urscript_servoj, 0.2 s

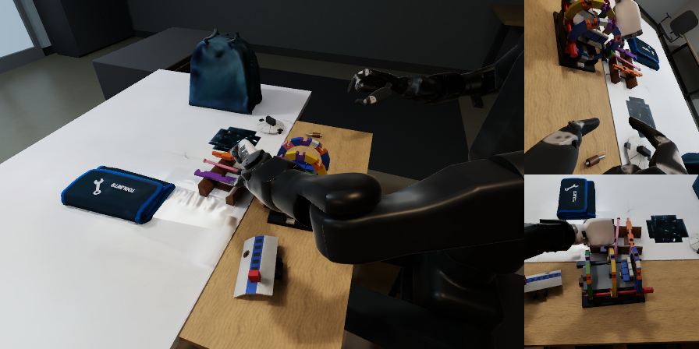R joints 5 -59 16 -32 -1 5 -24, 364 -259 183, 58 68 -45, 71 -16 68, 30, tips 9 90 176, 9 141 189, -6 89 119, -24 94 123, -44 99 121. L joints -73 33 -88 28 68 -9 17, 598 66 60, 70 2 -71, 3 -100 0, 36, tips -14 98 176, -12 156 180, 3 103 116, 23 104 115, 41 111 118. Camera 312 608 570, 28 -72 -63, -93 -36 0
servoj([0.0937, -1.0275, 0.2798, -0.5529, -0.0220, 0.0952, -0.4224]) # right
rq_move(161) # right
set_thumb([0.009, 0.090, 0.176]) # right
set_index([0.009, 0.141, 0.189]) # right
set_middle([-0.006, 0.089, 0.119]) # right
set_ring([-0.024, 0.094, 0.123]) # right
set_little([-0.044, 0.099, 0.121]) # right
servoj([-1.2741, 0.5685, -1.5437, 0.4949, 1.1942, -0.1519, 0.2917]) # left
rq_move(151) # left
set_thumb([-0.014, 0.098, 0.176]) # left
set_index([-0.012, 0.156, 0.180]) # left
set_middle([0.003, 0.103, 0.116]) # left
set_ring([0.023, 0.104, 0.115]) # left
set_little([0.041, 0.111, 0.118]) # left

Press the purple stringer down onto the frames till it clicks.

rq_move(146) # right
set_thumb([0.009, 0.091, 0.176]) # right
servoj([-1.2777, 0.5495, -1.5478, 0.5358, 1.1936, -0.1571, 0.3122]) # left
rq_move(159) # left
set_index([-0.012, 0.157, 0.180]) # left
